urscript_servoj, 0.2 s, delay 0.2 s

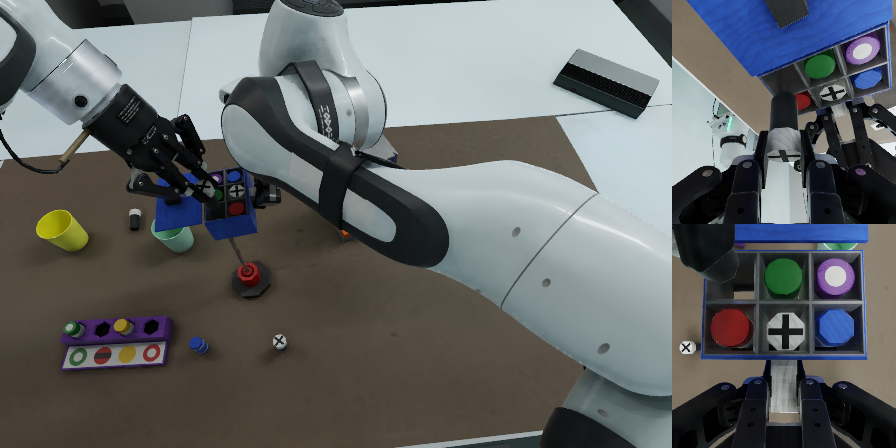R joints 51 24 -19 -75 25 107 -65, 534 92 268, -4 34 -94, 100 9 -1, 19. L joints -22 -1 5 -95 -31 89 -80, 492 156 363, -20 -49 -85, 93 -37 0, 26. Camera 145 -5 810, 51 -5 -86, -10 -99 0
servoj([0.8945, 0.4204, -0.3369, -1.3145, 0.4419, 1.8724, -1.1364]) # right
rq_move(199) # right
servoj([-0.3856, -0.0239, 0.0861, -1.6597, -0.5470, 1.5595, -1.3922]) # left
rq_move(181) # left

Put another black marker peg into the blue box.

rq_move(255) # right
servoj([-0.3832, -0.0294, 0.0806, -1.7039, -0.5468, 1.5928, -1.3751]) # left
rq_move(255) # left
